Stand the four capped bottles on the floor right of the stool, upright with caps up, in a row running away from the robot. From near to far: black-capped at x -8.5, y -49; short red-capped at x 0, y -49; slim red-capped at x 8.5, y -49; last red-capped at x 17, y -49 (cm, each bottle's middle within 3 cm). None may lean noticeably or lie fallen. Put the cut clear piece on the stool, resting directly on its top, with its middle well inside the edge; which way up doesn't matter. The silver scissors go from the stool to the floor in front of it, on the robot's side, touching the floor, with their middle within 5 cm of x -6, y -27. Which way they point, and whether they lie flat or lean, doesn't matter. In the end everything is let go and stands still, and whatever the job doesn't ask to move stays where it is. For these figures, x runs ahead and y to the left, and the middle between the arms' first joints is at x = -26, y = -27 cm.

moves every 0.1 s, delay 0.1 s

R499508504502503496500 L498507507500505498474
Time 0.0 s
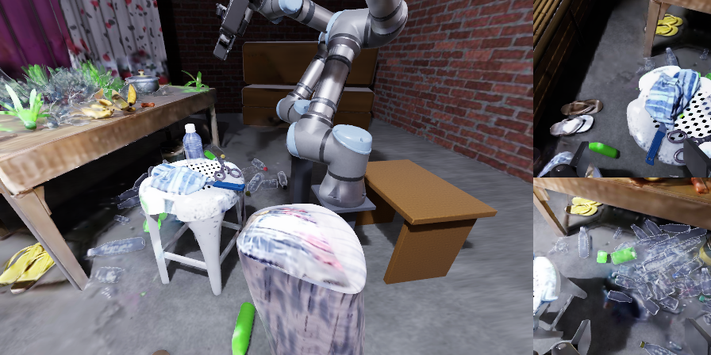C528 R454500528453588491484501599087 L476498385453588490482502598087

R499516508504505491500 L497513513501509497474
R497533516507510482500 L494527526501519493474
R496545523510514475500 L492539537501527490490
R495561530513518466500 L489552550500536486488
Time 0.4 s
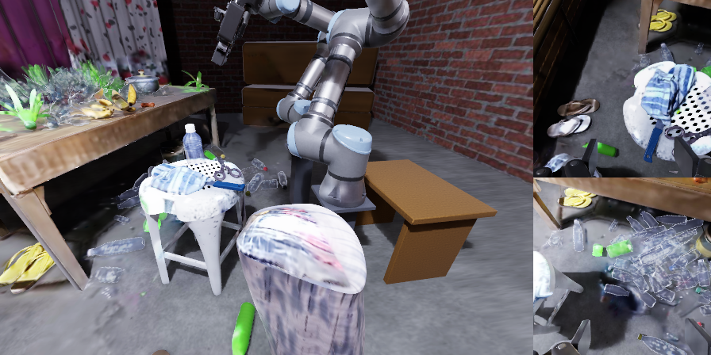C528 R453506531461592497489499599087 L475502389455589495492502600061

R495572535515521459500 L487562559499543484500
R495573536514520457500 L486568565497547482500
R496571535512519458500 L485572568496550482500
R497561531510516463500 L485574569494551482500
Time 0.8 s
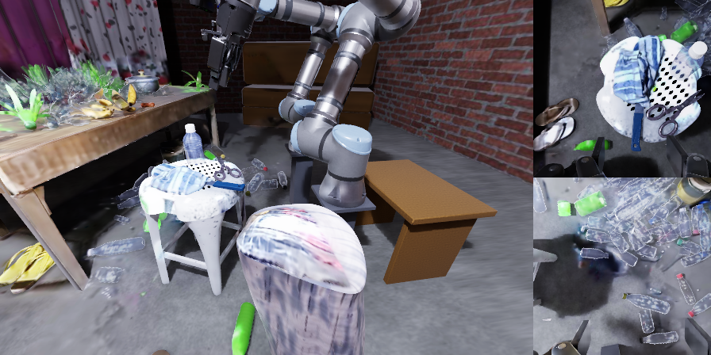C528 R452520538490599510501490599087 L472515401466594506523502597061

R497552526507513469500 L484574569492552483500
R498536518505509478500 L485577569490551484500
R499522511503505486500 L485580568489550485500
R499512506501503492500 L486585565488548487500
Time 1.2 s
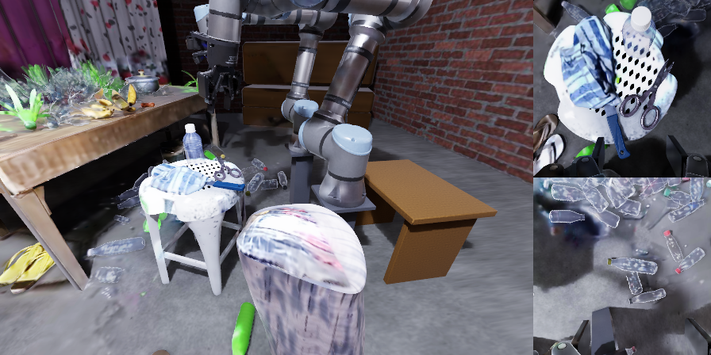C528 R452533544518597517509481598087 L468533417484598511561501579061

R499505503501501496500 L486590561487546489500
R499502502 L489589550489537491500
L492586540491530494500
L495576527494520496500
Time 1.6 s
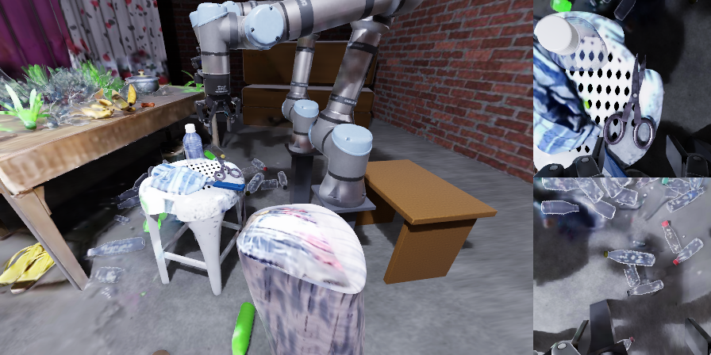C528 R451536545523596517509480598087 L464556433498600504588500548061

L497566517496513498500
L499553510498507499500
L499544505499504499500
L500530502
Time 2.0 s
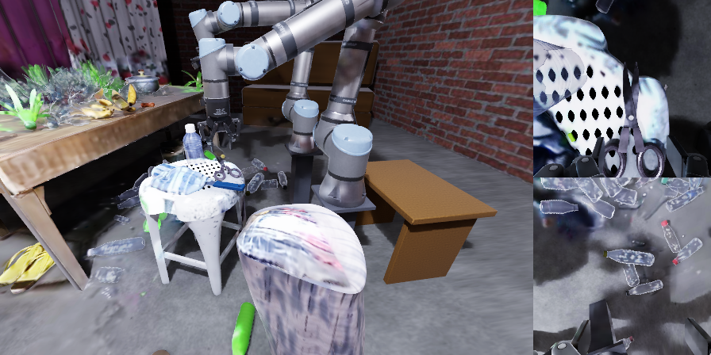C528 R451535545524596518509480597087 L463570437500600501592500539061

L500519501
L500510501
L500505500
L500502500
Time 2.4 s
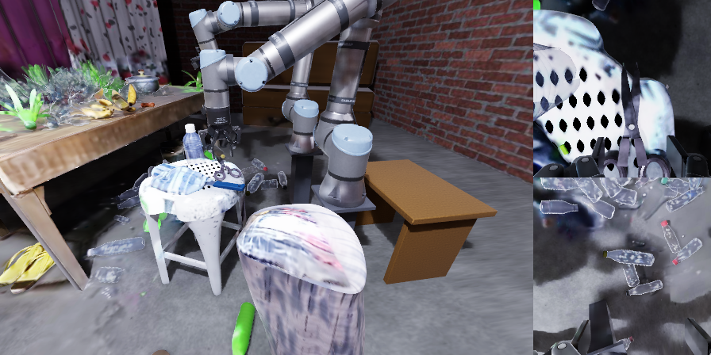C528 R451535545523596518509480597087 L463575437500600501593499538061

hold
hold
hold
hold
L500503500500500500474
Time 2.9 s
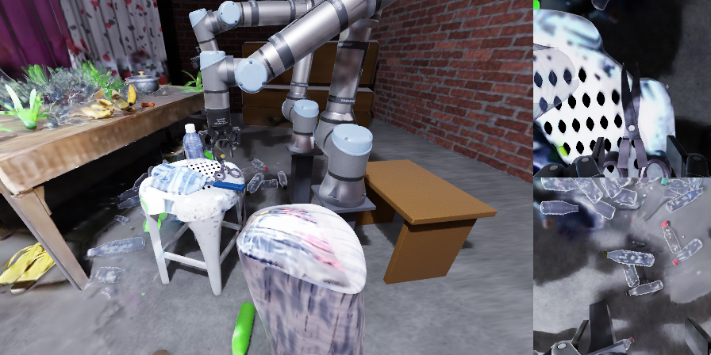C528 R451535545523596518509480597087 L463576437500600501593499538061

L499506500500500500474
L499509501500500500474
L499511501
L499511501499500500488
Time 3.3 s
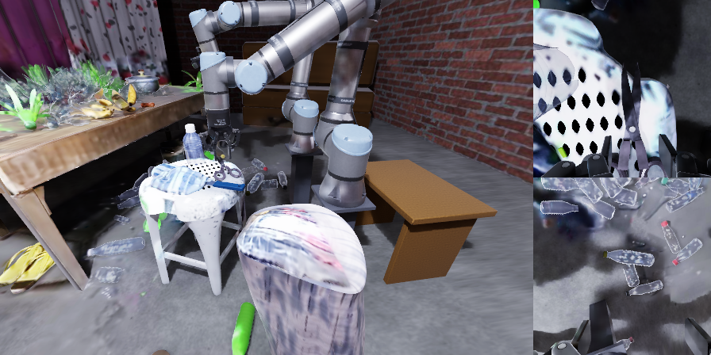C528 R451535545523596518509480597087 L463577437500600501593499538041

L499511501
L499510500
L499510500
L500508500
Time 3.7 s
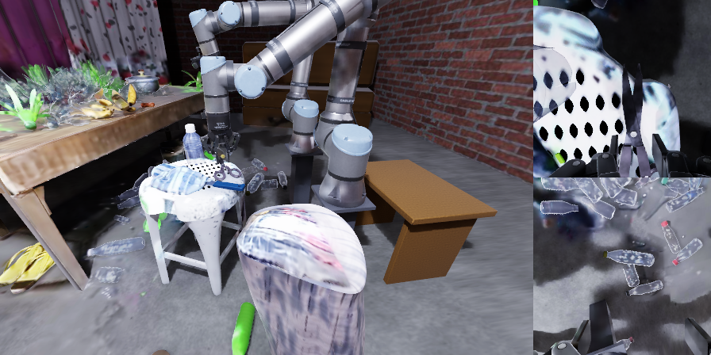C528 R451535545523596518509480597087 L463580437500600500593500538035

L500507500
L500506500
L500506500
L500505500
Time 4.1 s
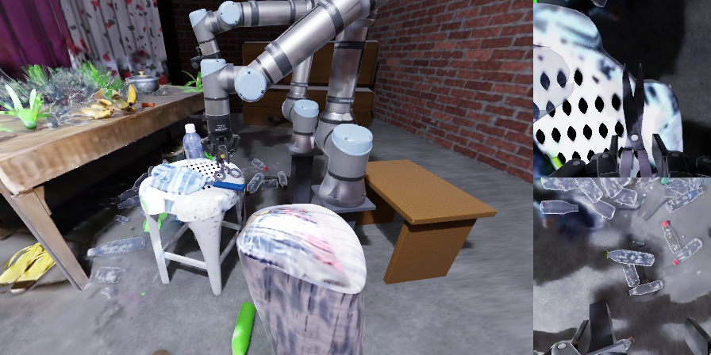C528 R451535545523596518509480597087 L463582437500600500593500538035

L500505500
L500504500
L500504500
L500504500
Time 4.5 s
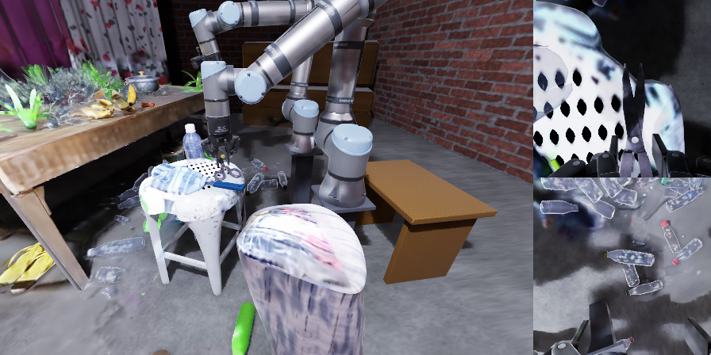C528 R451535545523596518509480597087 L463583437500600500593500538035

L500503500
L500503500
L500502500
L500502500
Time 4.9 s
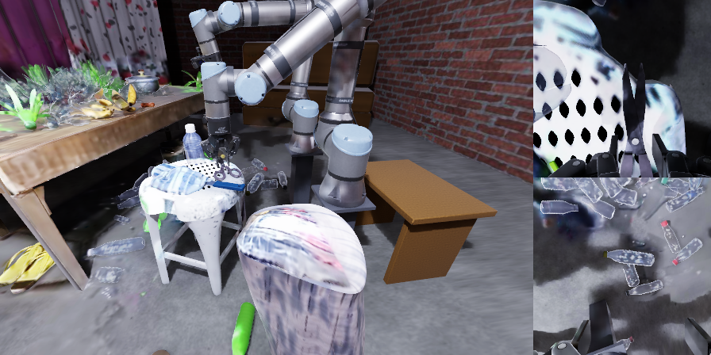C528 R451535545523596518509480597087 L463583437500600500593500538035

L500502500
L500502500
L500502500
hold
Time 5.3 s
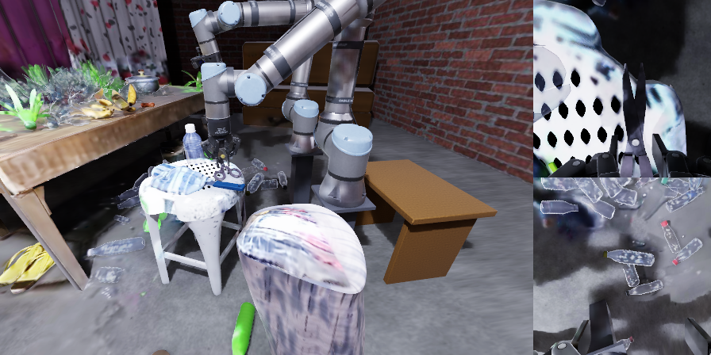C528 R451535545523596518509480597087 L463584437500600500593500538035

L500502500
hold
hold
L500502500
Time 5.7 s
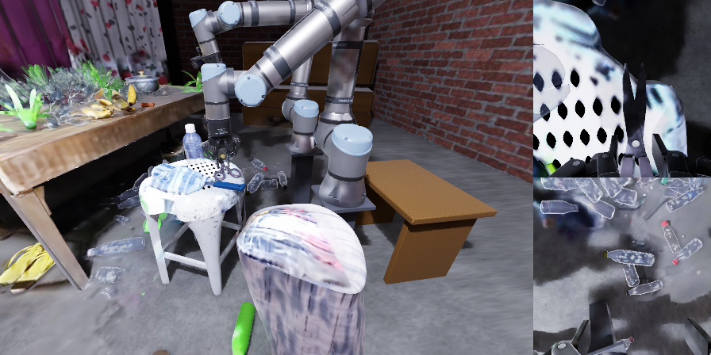C528 R451535545523596518509480597087 L463584437500600500593500538035

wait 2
L500501500
L500502500
L500500500
hold
L500499500
L501498500
L501497500
L502496500
L501497500
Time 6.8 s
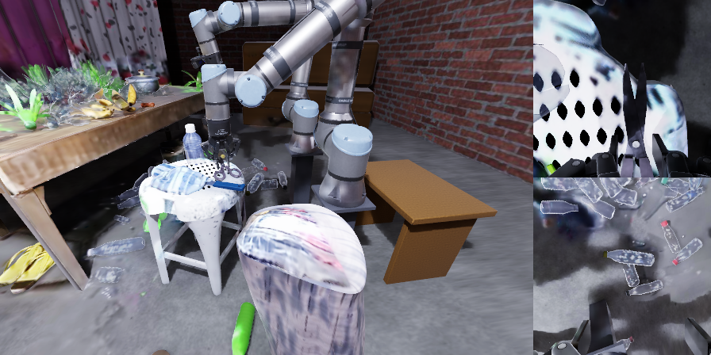C528 R451535545523596518509480597087 L463585437500600500593500538036

L500496500500500500464
L500497500500500500464
L500497500500500500464
L500497500
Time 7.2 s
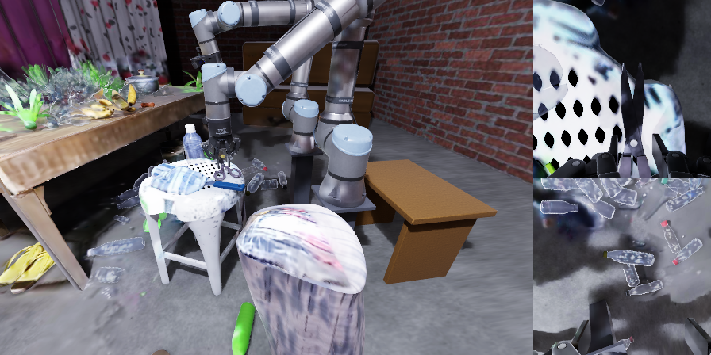C528 R451535545523596518509480597087 L463584437501600500593500538022

L500498500500500500478
L499499500500500500481
L499500500500500500481
L500500500500500500481
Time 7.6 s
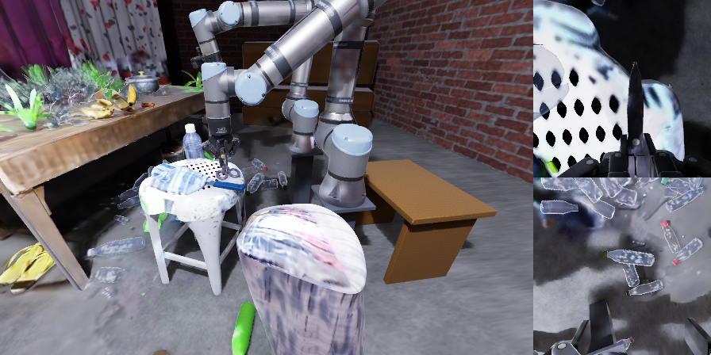C528 R451535545523596518509480597087 L463583437501600500593500538018

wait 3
L500494500
L500486500
L501471501
L502458501
L509455505499499500490
L515455508
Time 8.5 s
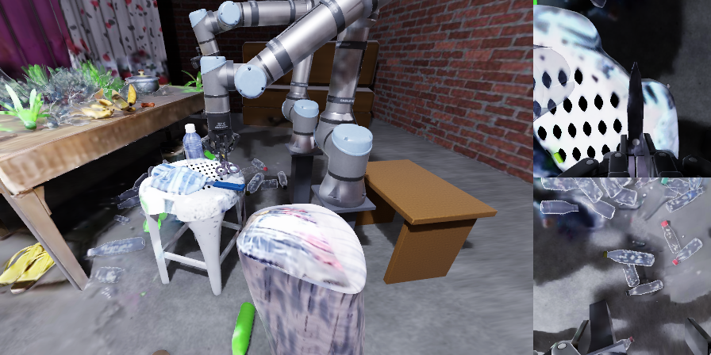C528 R451535545523596518509480597087 L464578437501600500593499538018

L528468515497497500490
L539482521496496500490
L554502530495495500490
L568520537494494499490
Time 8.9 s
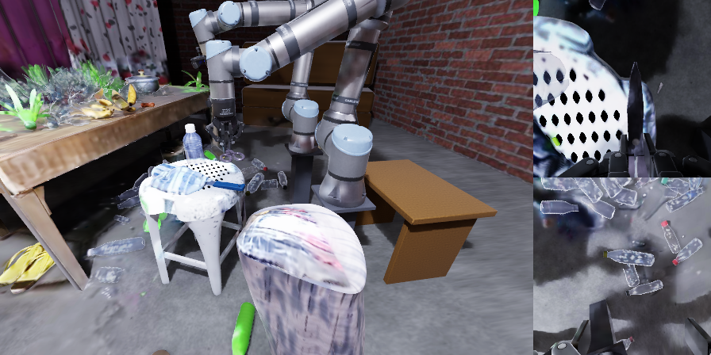C528 R451535545523596518509480597087 L469569440501600498592500540018

L571539540494494499490
L570553541494494499490
L561571539496496499490
L554585537497498498490
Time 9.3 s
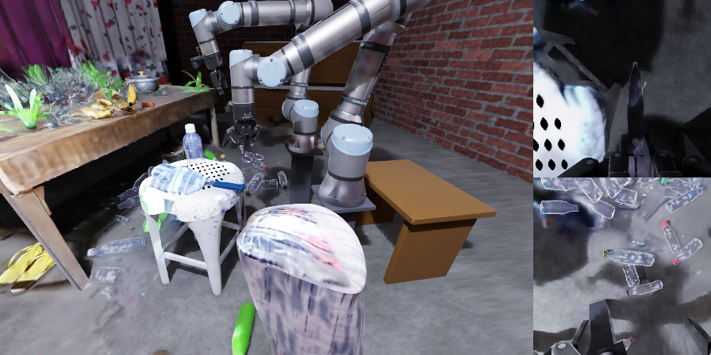C528 R451535545523596518509480597087 L485577450502600493590501544018

L544596533
L537604531500501498490
L530608527
L525611525502503499490
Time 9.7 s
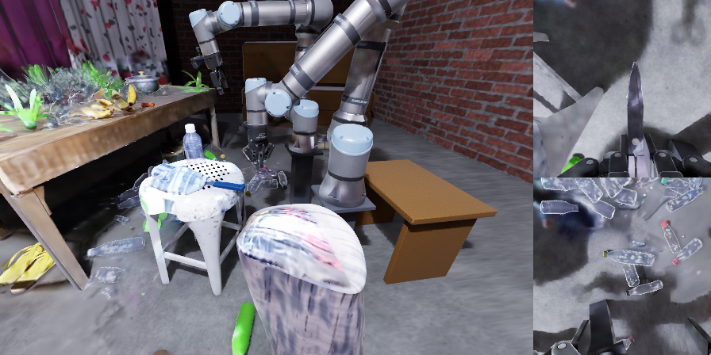C528 R451535545523596518509480597087 L497602459503600491589501545018

L522613523502503500490
L521614522503504500490
L520615520504504501490
L519615518504504502490
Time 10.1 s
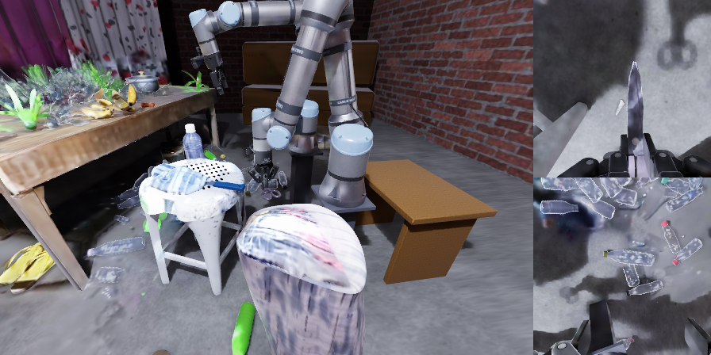C528 R451535545523596518509480597087 L501630465503600493591500542018

L519615515505504502490
L518616513505504503490
L515608510505503503490
L513602508504503502490
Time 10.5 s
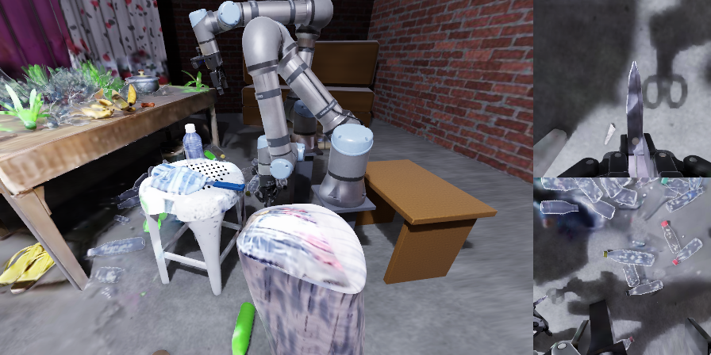C528 R451535545523596518509480597087 L504654468502600497592500540018

L510587505503502502490
L507574503
L505559502
L503548501
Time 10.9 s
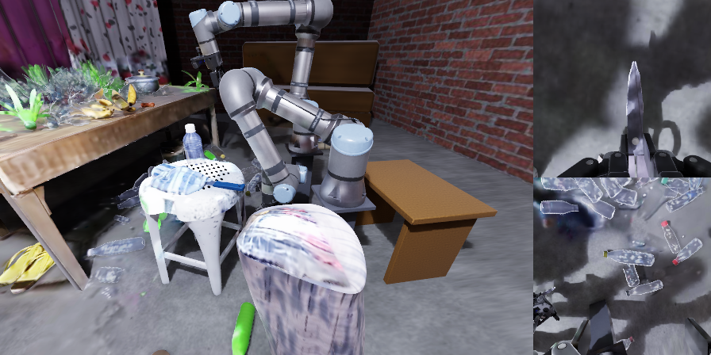C528 R451535545523596518509480597087 L507676470500600499592500538018

L502537500
L501530500
L500520500
L500513500
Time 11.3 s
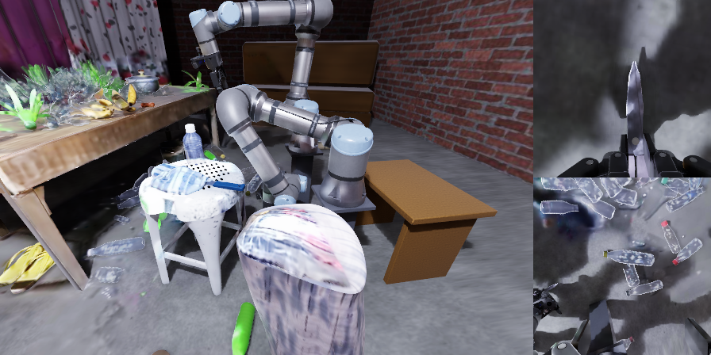C528 R451535545523596518509480597087 L507686470500600500593501538018

L500507500
L500503500
hold
hold
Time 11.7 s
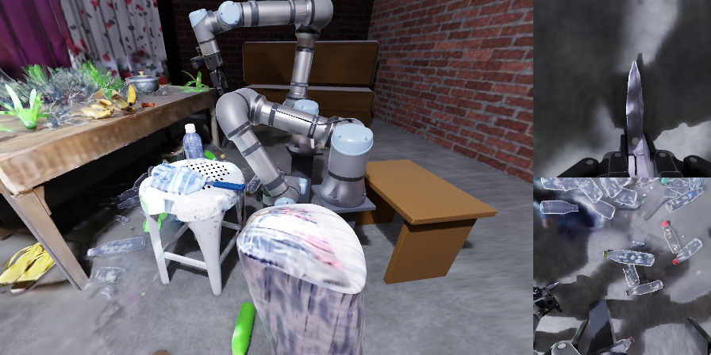C528 R451535545523596518509480597087 L507688470500600500593501538018

hold
L500500500500500500514
L500500500500500500508
L500500500500500500508
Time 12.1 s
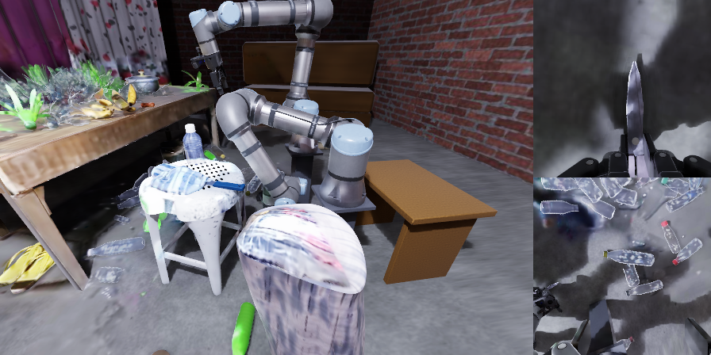C528 R451535545523596518509480597087 L507688470499600500593501538018

L500499500500500500508
L500489500
L500478500
L500458501500499500540
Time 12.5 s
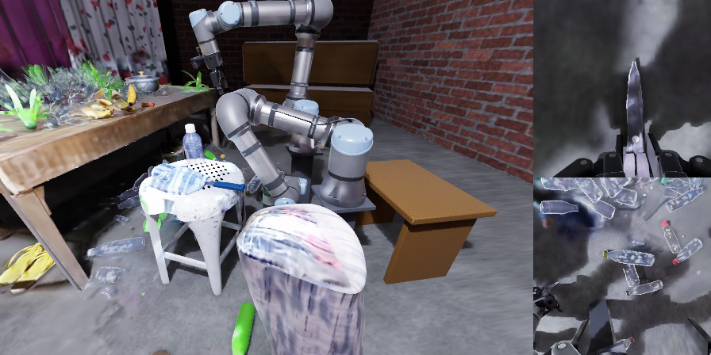C528 R451535545523596518509480597087 L507687470499600500593501538026

L500441503500499499540
L499434512499495498540
L499433521498492498540
L498440539497485496540
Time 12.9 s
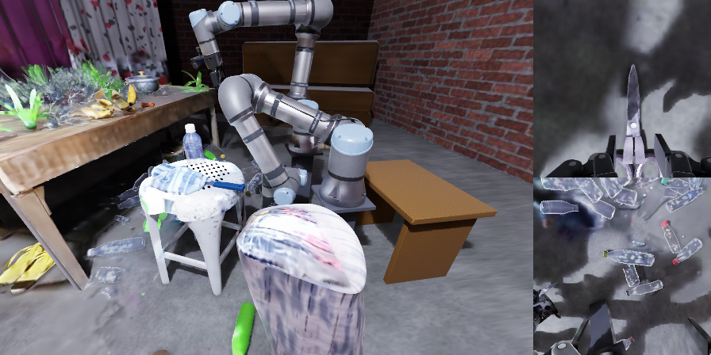C528 R451535545523596518509480597087 L507676471500600500592500539048

L496448555496479494532
L494457573495472492521
L492464587494467491521
L491471597494463489510
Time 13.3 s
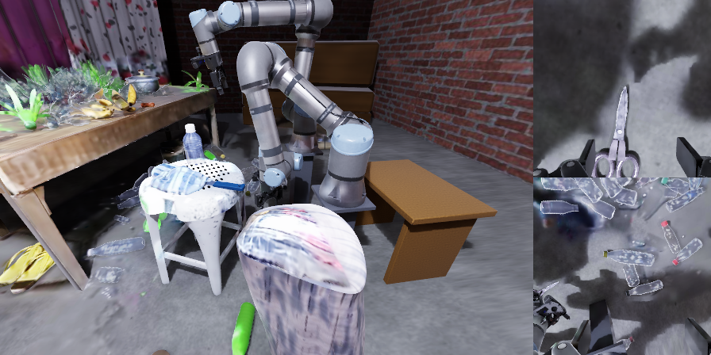C528 R451535545523596518509480597087 L505663482505600497585497553081

L491475604495460488500
L491480608496458487500
L491483610496458487500
L491487612497457486500
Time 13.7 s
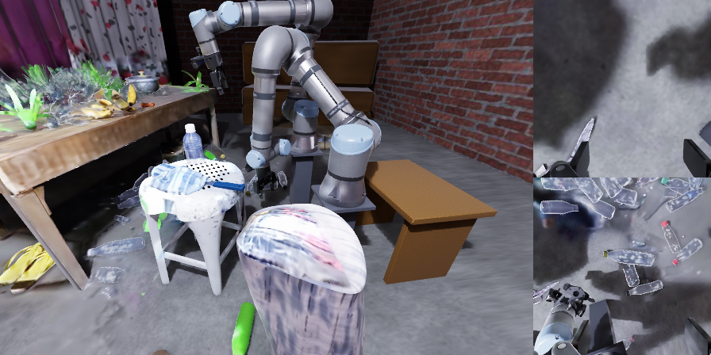C528 R451535545523596518509480597087 L503658506516599496563493578087

L491490613498457486500
L493495613500457486500
L494499613501457486500
L496506611502458487500
